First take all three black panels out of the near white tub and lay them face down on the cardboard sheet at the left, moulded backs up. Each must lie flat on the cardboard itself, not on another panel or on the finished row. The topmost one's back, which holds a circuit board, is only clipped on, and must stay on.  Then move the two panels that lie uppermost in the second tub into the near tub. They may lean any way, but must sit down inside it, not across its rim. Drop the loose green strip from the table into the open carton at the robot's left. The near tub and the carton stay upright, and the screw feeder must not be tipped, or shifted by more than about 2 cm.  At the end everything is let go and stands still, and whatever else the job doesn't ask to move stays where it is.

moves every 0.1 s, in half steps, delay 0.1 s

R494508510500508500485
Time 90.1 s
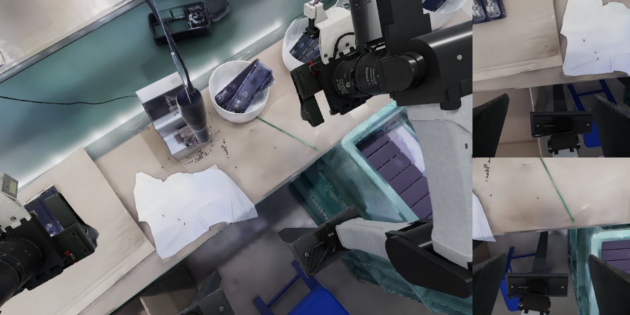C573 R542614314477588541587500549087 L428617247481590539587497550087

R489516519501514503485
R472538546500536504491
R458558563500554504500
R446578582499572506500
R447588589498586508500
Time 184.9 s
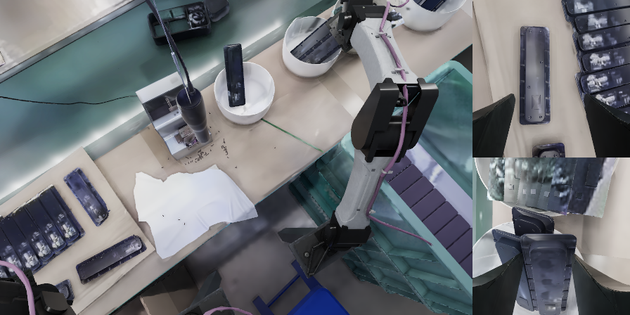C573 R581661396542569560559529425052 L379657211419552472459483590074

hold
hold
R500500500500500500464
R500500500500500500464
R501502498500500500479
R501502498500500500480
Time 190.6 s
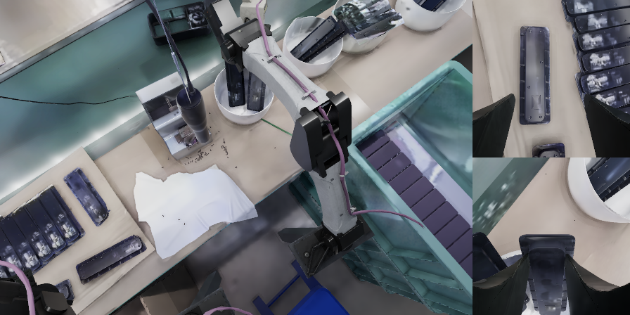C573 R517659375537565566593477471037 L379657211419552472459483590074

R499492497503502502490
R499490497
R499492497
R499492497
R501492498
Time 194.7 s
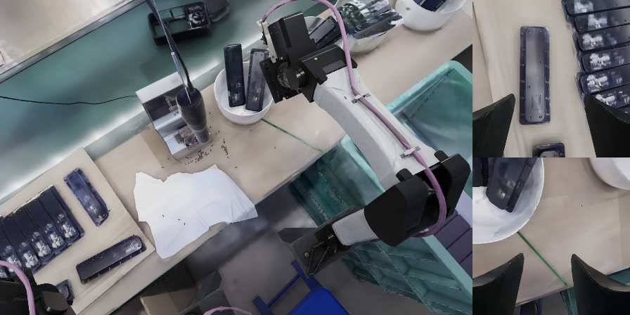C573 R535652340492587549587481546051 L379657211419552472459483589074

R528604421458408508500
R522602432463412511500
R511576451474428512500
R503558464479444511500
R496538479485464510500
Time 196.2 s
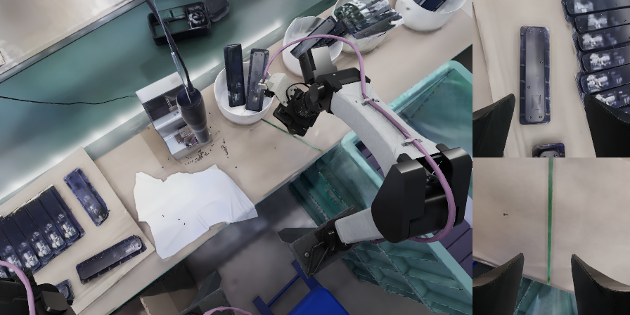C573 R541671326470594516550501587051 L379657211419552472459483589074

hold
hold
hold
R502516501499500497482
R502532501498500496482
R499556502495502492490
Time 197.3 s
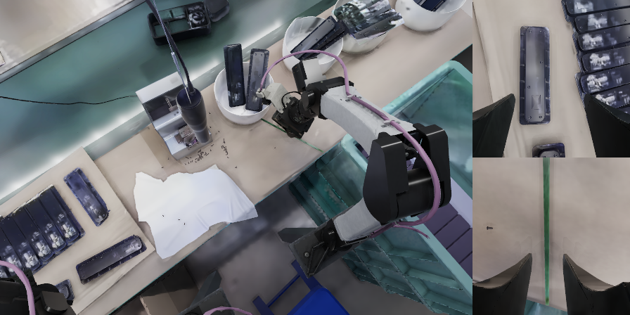C573 R542685327474596512551503586033 L379657211419552472459483589074

R496522500
R496518500
R495514501
R495514501
R495514501
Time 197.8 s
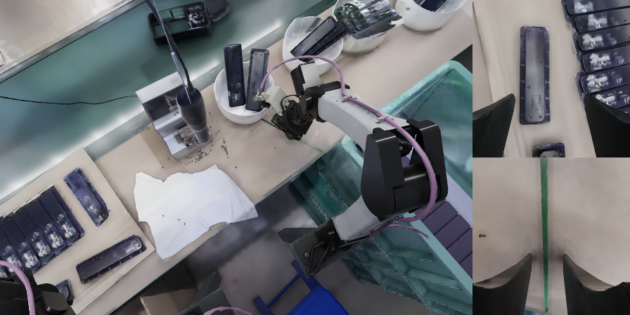C573 R542688327474596512551503586033 L379657211419552472459483589074

R495516501
R494516499
R495516497
R495516497
R495516497
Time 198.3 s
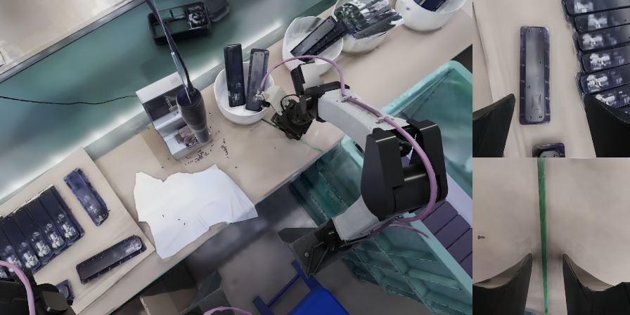C573 R542688327474596513552503585033 L379657211419552472459483589074

R495516497
R495516497
R495516497
R495516497
R496516495
R496516495
R496516495
R496516495
R496516495
R496516495500498496468
R496516495500498496468
R493516489498498496486
R494516487
R494516487
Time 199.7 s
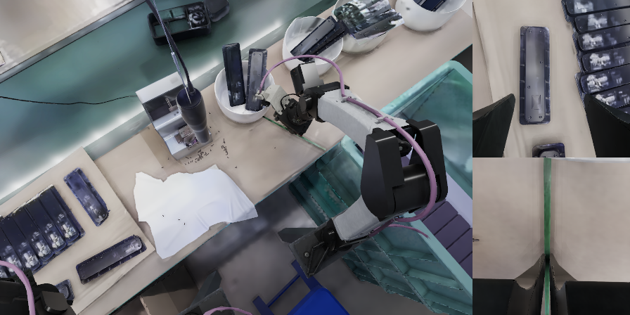C573 R542688329475596515552500586004 L379657211419552472459483589074

R494516487
R494516487
R494516487
R494516487
R494516487
R498510485
R501504482
R508494479
R514486476
R520470475
R522454478
R523426493
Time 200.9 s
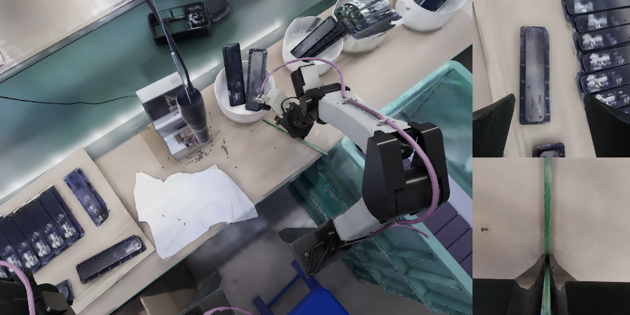C573 R543688324476597510551504586005 L379657211419552472459483589074

R521402503511500502497
R512372514516498505497
R504348528520498505497
R499336530522498506497
R498336527522500506497
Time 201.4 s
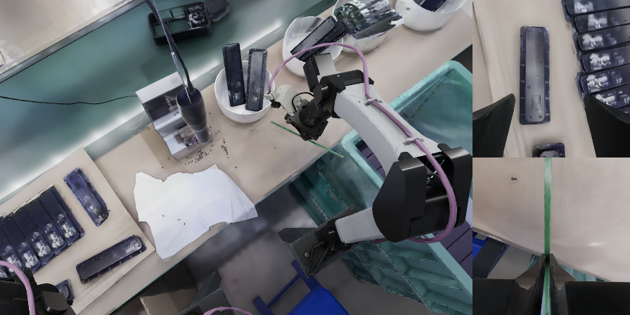C573 R548668318478597504551508586005 L379657211419552472459483589074

R497366524522500506497
R498396522522500506497
R500432516516500505497
R501452514514500504497
R501462514514500504497
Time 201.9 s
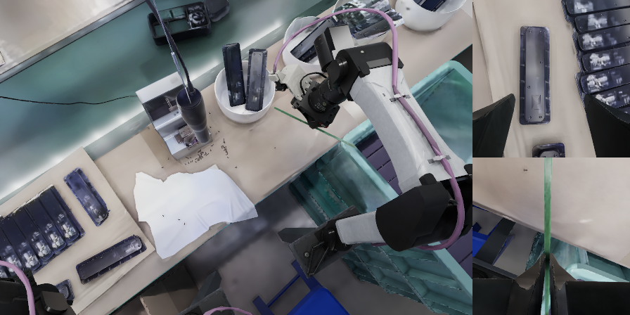C573 R547653319477597507551506586005 L379657211419552472459483589074

R499466513514500504497
R499466513514500504497
R499466513514500504497
R500470512512500503497
R500478507508500502497
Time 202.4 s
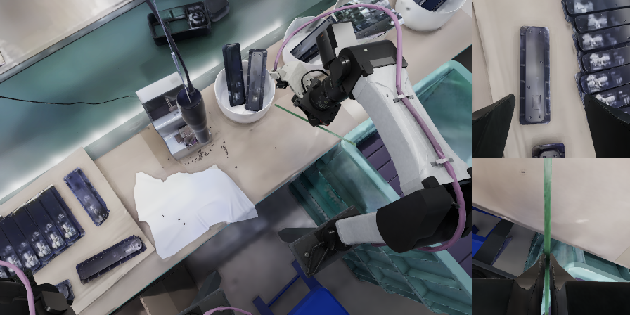C573 R547650320476596511551503586005 L379657211419552472459483589074

R501490503
hold
hold
hold
R490498489501500503497 L500500500500500500470
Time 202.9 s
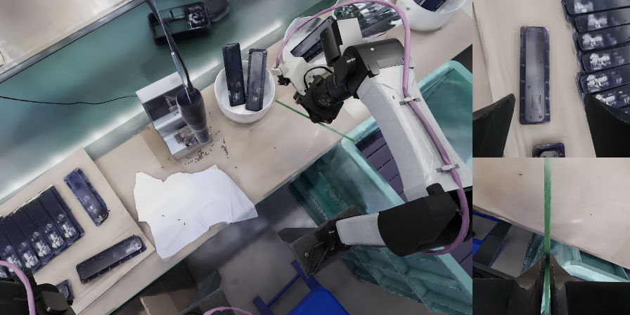C573 R547649321475596512551502586005 L379657211419552472459483589074

R480494479504498505497 L500500500500500500470
R451486450507496511497 L500500500500500500481
R426484421506494517497
R399482396505492524497 L506498506502504497500
R391482386502494527497 L510494511506510494500
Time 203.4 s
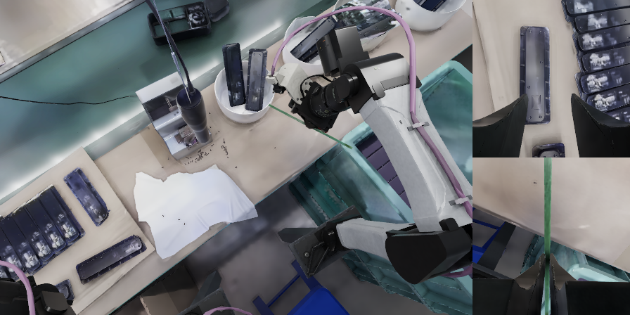C573 R538643312467592519546498589005 L379657211419552472459484590046

R388484380501496529497 L525482524516526489500
R389486378500500528497 L535468539527540486500
R388490380496502526497 L543454553535554481500
R392494384498504522497 L546450567541566478500
R391504398498508520497 L547444577546572478500
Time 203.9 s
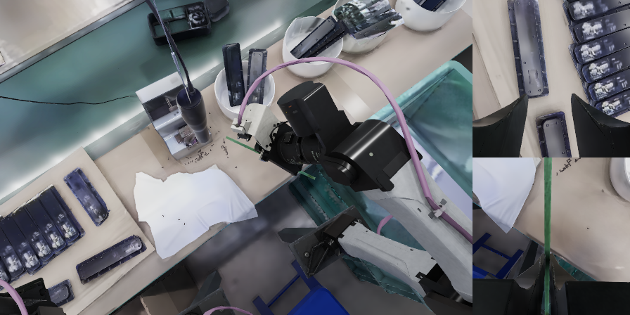C573 R512634287443580521533498594005 L388655215425566497474475593046

R392512408500510519497 L553442583548578478500
R387522421486504508497 L557440588548580478500
R384530429474496496497 L560436587550582479500
R367534442467488492497 L562434588551582481500
R352526440466478498497 L562438583552582480500
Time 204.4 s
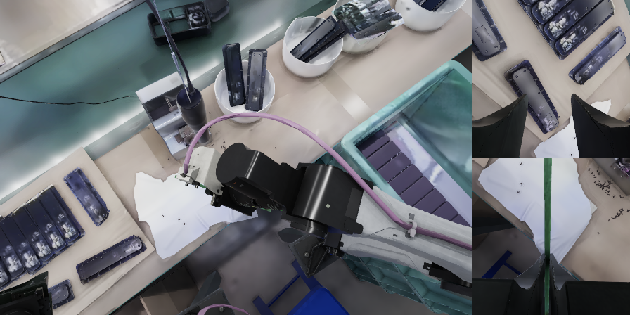C573 R490635271436576512525507597005 L399647225445574539501454589046

R347524437466472503497 L566440581552580480500
R347528432463466504497 L564436576553578481500
R346532429462464501497 L559436570553574485500
R347532428461462500497 L551436563551568489500
R356532428462462501497 L534446548543552498500
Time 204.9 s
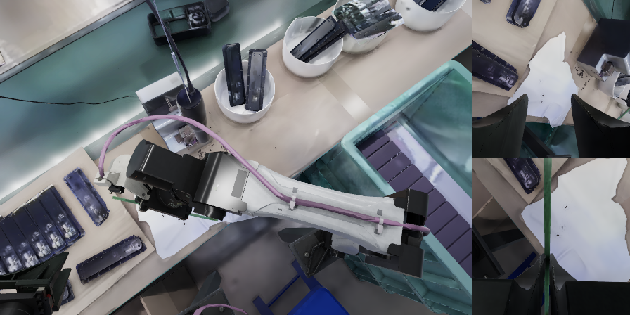C573 R455639262435574481505529596005 L414639238491564576521426564046

R370534429465464500497 L520454537537538504500
R406528439472470500497 L512464526526526506500
R434524447479476499497 L505472519519518507500
R465518461487484499497 L502478513513512505500
R481516470493488500497 L500482512511508504500
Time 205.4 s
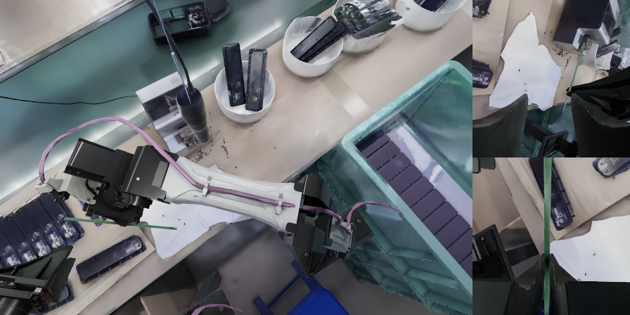C573 R436641255439568460490544589005 L416635242502554584529419552045

R492522474495492497497 L498486511510506503500
R494526478499494495497 L498486511510506503500
R493526480499494495497 L498488508508506502500
R492528482499496495497 L499492506505504503500
R495526485499496495497 L501496503
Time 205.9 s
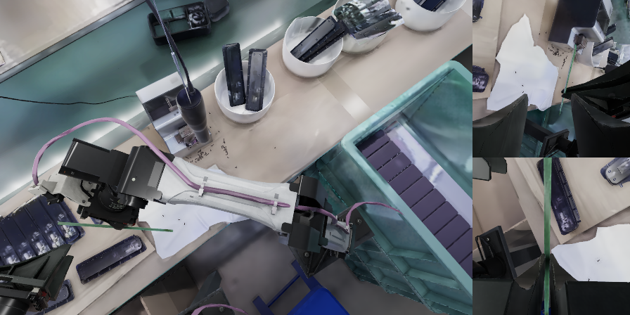C573 R435641254439567458488545588005 L416634243504551586531418548045

R498518492
R499508497
hold
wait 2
L502506513
L501512526
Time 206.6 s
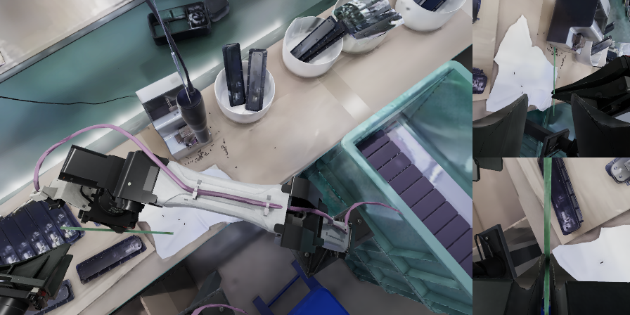C573 R435644252441568456488546588005 L416633244504550586533418546045

L506522541
L513532545496494491500
L518534536494492487500
L517528526492490486500
L513522517494490487500
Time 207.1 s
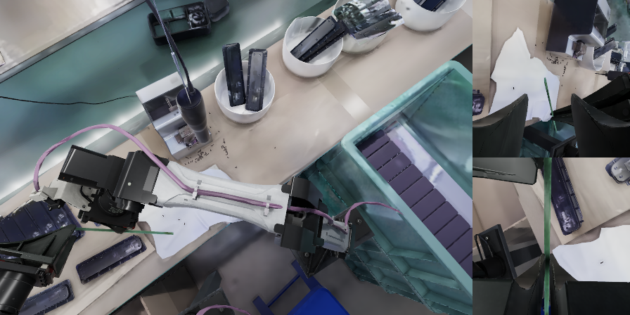C573 R435644252441568456488546588005 L415636253505549587538418544045

L510520511494492490500
L509518505493492491500
L507518504494492494500
L508518502494494494500
L509518501494494494500
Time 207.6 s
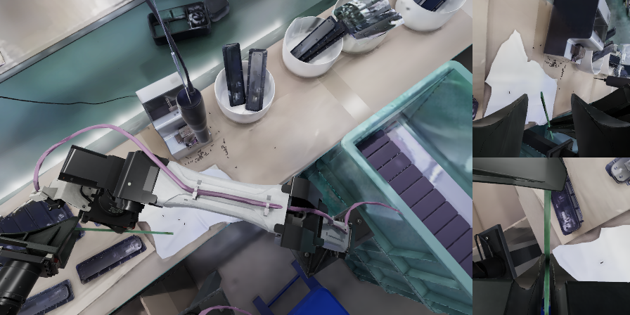C573 R435644252441568456488546588005 L416638256505549587536418545045

L508514498494494494500
L507514497494494494500
L506514494496494495500
L506514494496494495500
L506514494496494495500
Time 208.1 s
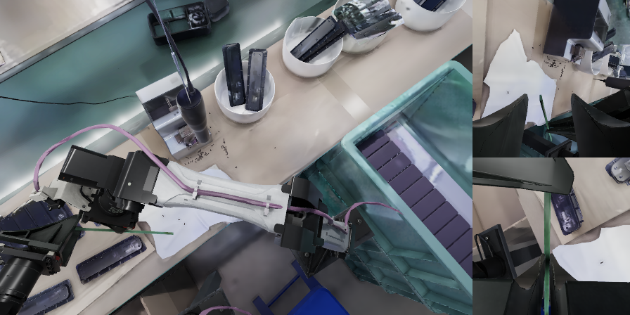C573 R435644252441568456488546588005 L416638257505550587535418545045

L506512494496494495500
L503508495497496498500
L502504497
hold
hold
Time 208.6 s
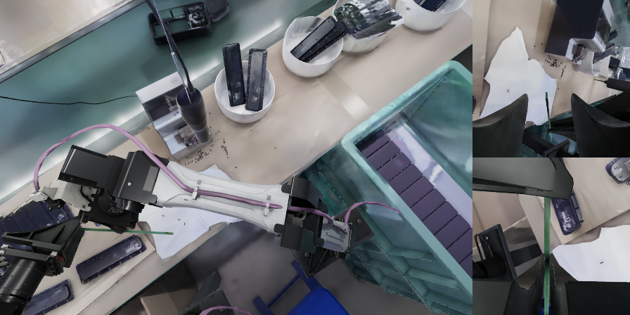C573 R435644252441568456488546588005 L417639256504551586532418547045

hold
hold
L500500500500500500460
L500500500500500500460
L500500500500500500473
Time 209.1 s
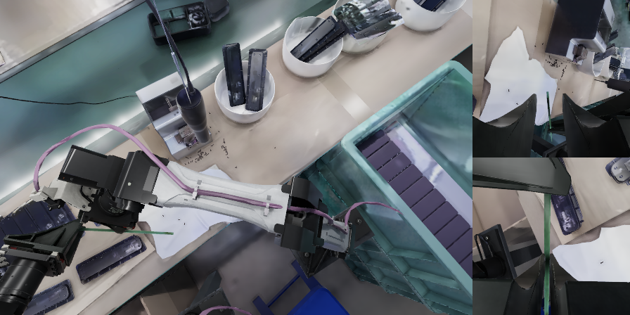C573 R435644252441568456488546588005 L417639256503551586532418548015

hold
hold
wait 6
R500500500500500500537
R500500500500500500537
R500500500500500500526
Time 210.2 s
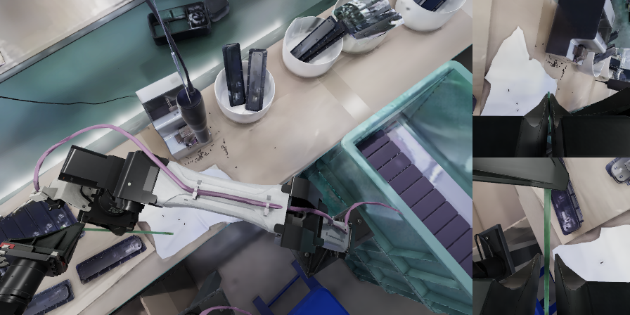C573 R435644252441568456488546588040 L417640256503551586532418548001

hold
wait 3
R506492506
R514484511
R531464518 L498492487
R546444525 L495486474
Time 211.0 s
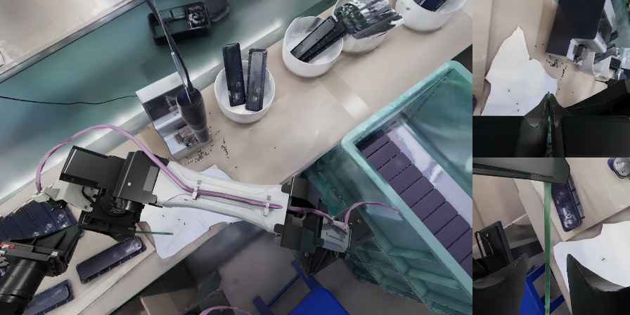C573 R437645252444570456488546588041 L417640256503552586532418548001

R571428510508498510500 L483470443
R594418498515498514500 L463452417503500507500
R605426481520496514500 L423460398485492521500
R603442475523496512500 L398486390466486529500
R577468481519498507500 L381510380448480532500
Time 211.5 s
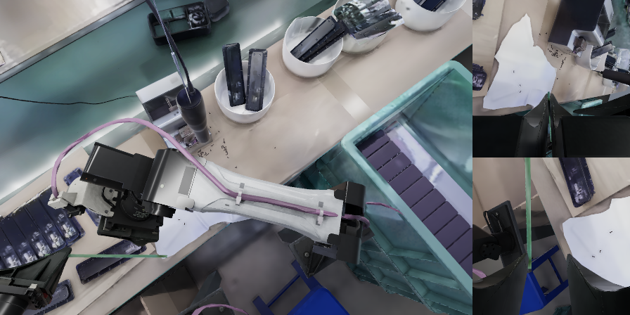C573 R452634250443570457484542589041 L413634241501555583527420553001

R552486487517500503500 L377526371439476529500
R530500501512502500500 L377534362433472523500
R516506507508504498500 L382538355430470519499
R512504507507504500500 L394542346427466517500
R512502507505504499500 L406546337425464516499
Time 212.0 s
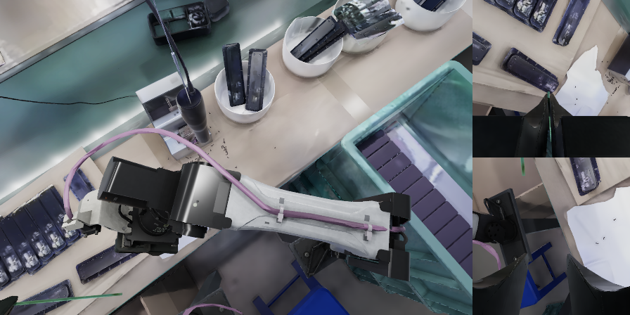C573 R459630246442571460481536591041 L391636218477578558528448581001

R513502505 L423550328432456513500
R510500506 L437554320440450506500
R509498505 L467566317455444497500
R505498503 L493584321468442488500
R504500500 L516594328478440482500
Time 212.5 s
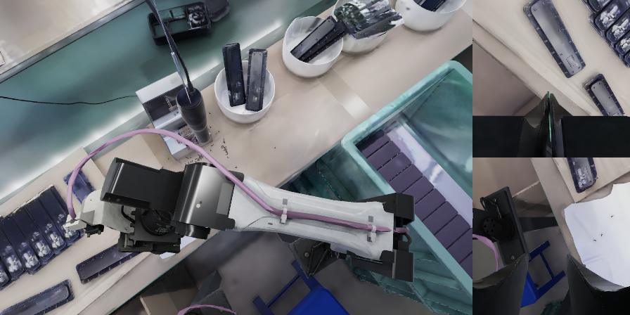C573 R461630247442572462482534592041 L377643187456588519507482598001

R502500501 L530592336482440483500
L539592341484440484500
L544592344486440485500
L548604354489440484499
L551614363489440484499
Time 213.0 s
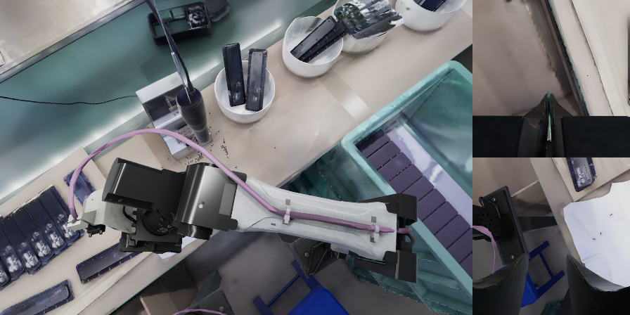C573 R461630247442572463483534593041 L381660152456589491468494595001

L555634384493450484500
L558646402499460486500
L560650426502468485499
L559646444504472486500
L548614463504478486500
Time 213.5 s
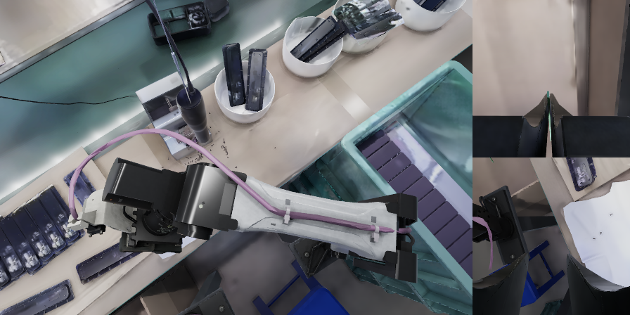C573 R461630247442572463483534593041 L388685133460589478448497585001

L540586475504482489500
L527552481503486490499
L522532487502488492500
L520526491501490491500
L517524491501490491499
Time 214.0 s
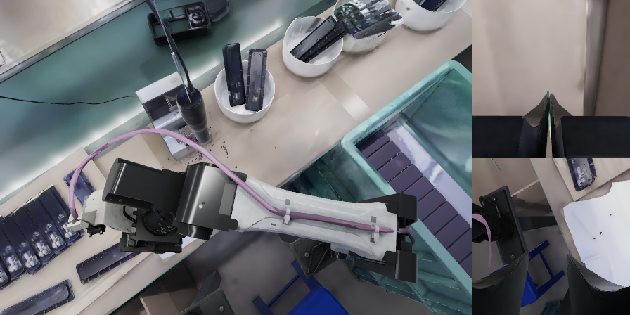C573 R461630247442572463483534593041 L391693131463590478445497583001

L517524491502490492499
L517524491502490492499
L514518492501492494499
L510510494500494496499
L505502496
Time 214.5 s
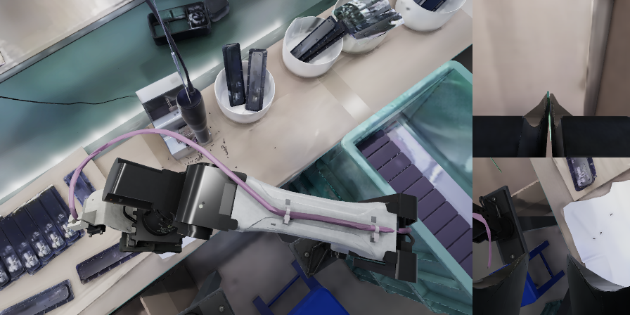C573 R461630247442572463483534593041 L393696130466591478442498582001

hold
hold
hold
hold
hold
L497498501500500500540
